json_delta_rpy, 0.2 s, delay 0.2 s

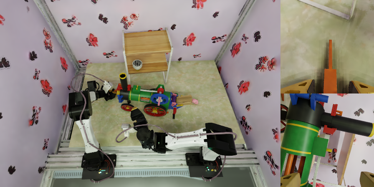R 209 75 232, 95 29 -9, 2 23 97, 60. L 480 252 13, 49 -71 -51, -82 -57 0, 37. Camera -129 44 961, 53 1 -85, -1 -100 -2

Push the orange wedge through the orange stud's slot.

{"left": {"grip": 0.38}}
